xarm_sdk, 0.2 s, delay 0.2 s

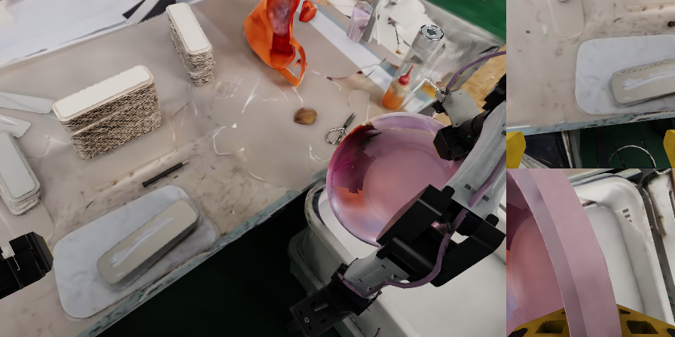R 136 -543 261, 26 -28 -92, -20 -95 23, 18. L 274 278 312, 47 0 -88, 3 -100 1, 94. Camera 9 22 811, 42 -27 -86, -48 -88 4
right.set_servo_cartesian([136.2, -543.2, 261.1, 165.9, -17.8, -7.7])
right.set_gripper_position(160)
left.set_servo_cartesian([274.3, 277.5, 312.2, 179.4, -27.7, 1.7])
left.set_gripper_position(850)

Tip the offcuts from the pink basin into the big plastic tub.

right.set_servo_cartesian([138.0, -547.5, 260.7, 166.2, -18.3, -8.2])
right.set_gripper_position(0)
left.set_servo_cartesian([274.2, 277.5, 312.4, 179.4, -27.8, 1.7])
